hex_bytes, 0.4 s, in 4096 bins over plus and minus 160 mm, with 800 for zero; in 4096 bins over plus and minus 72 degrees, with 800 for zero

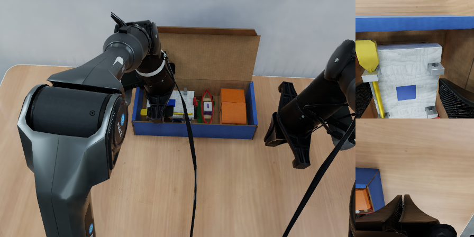R 182 548 318, -27 96 4, -1 4 -100, 4. L -24 607 454, 20 97 13, 3 -14 99, 81. Camera 655, 0 83 56, 100 0 0

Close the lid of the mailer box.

52C8118B881A99D426FFF7A77845217ED7FC80831C
